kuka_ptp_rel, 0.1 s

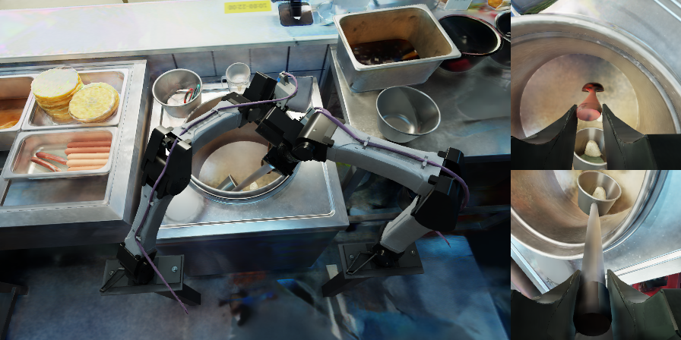R joints 56 91 84 -59 18 92, 226 -38 450, 46 14 -87, -54 -74 -41, 25. L joints -42 133 115 -29 6 9, 433 -64 354, 43 -53 -73, -79 -61 -3, 24. Camera -171 20 1152, 48 -2 -88, -6 -100 -2

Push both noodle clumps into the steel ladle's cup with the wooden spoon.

R: PTP_REL {A1 -2.18, A2 -0.64, A3 -1.48, A4 1.24, A5 -2.12, A6 -1.51}
R: GRIP(0.0)
L: PTP_REL {A1 0.02, A2 -0.15, A3 -0.38, A4 0.36, A5 0.12, A6 -0.02}
L: GRIP(0.0)
